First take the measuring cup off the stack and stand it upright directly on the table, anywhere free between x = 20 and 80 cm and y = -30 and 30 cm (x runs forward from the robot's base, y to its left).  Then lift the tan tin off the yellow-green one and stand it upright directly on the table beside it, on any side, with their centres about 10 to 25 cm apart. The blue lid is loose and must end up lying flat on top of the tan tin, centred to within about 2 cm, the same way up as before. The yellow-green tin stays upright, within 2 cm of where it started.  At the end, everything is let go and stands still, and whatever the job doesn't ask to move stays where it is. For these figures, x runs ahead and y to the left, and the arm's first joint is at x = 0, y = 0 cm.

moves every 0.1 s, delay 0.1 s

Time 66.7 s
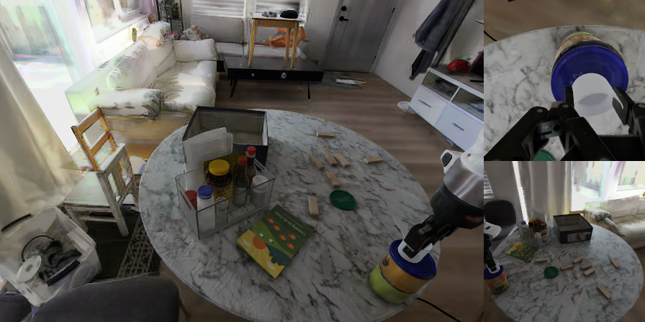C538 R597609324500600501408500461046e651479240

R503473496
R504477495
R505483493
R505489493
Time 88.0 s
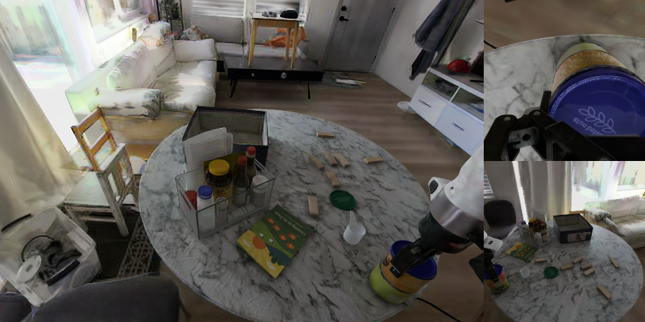C538 R598624321500600501408501460085e645478251

R501492502
R501486502
R501481501
R502479499
R502483498
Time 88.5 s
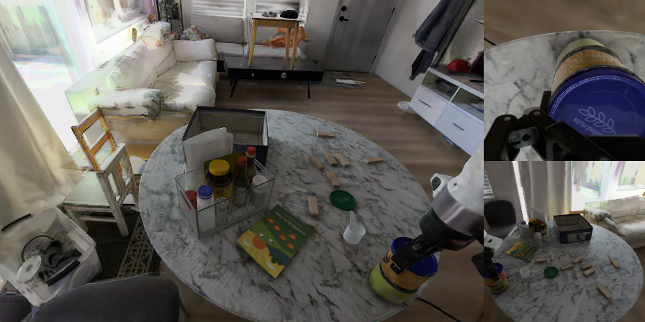C538 R598622322499600502408500461085e646478249

R502488498
R503493498
R503497498497500498490
R503498497497500498490
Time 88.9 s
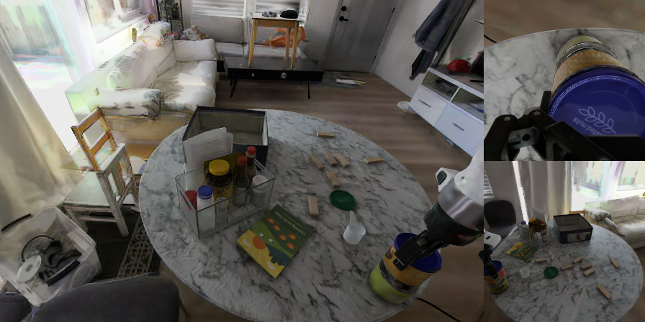C538 R598619322499600503408500461085e649478246

R502498499
R500498501
R499498502
R499499501
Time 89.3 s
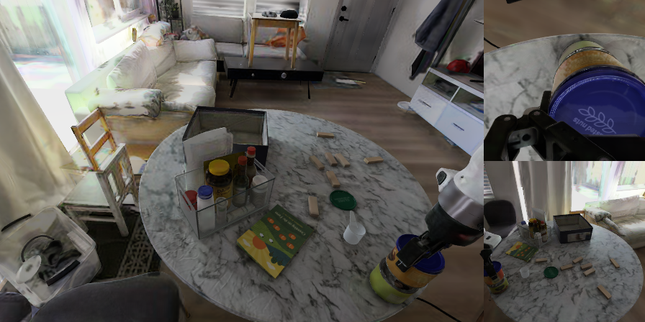C538 R598618321500600501408501461085e649478246

hold
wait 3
R492501500
R484501500
R465501500
